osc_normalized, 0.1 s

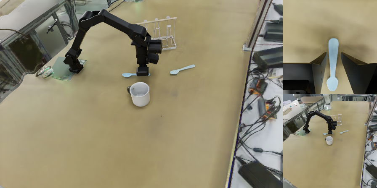R 410 93 23, -1 0 -100, 39 -92 0, 31. Camera 799 -608 766, -34 56 -76, 91 41 -10

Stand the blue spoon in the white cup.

[0.000, -0.001, -0.016, 0.000, 0.000, 0.000, 0.25]
